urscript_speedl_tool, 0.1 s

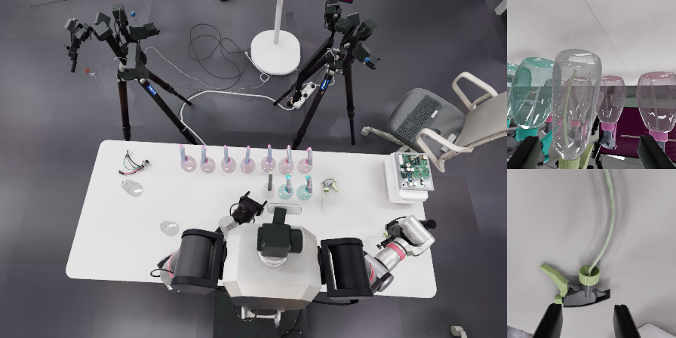R 669 1299 120, 11 99 7, -52 0 85, 42. L 17 1269 285, 47 52 71, -86 8 51, 85. Camera 1386, 0 95 32, 100 0 0

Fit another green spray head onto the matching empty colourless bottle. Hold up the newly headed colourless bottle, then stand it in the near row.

speedl(in_tool([0.000, 0.000, 0.000, 0.00, 0.00, 0.00]), a=5) # right
rq_move(132) # right
speedl(in_tool([0.019, 0.028, -0.028, -0.13, 0.01, -0.21]), a=5) # left
rq_move(8) # left
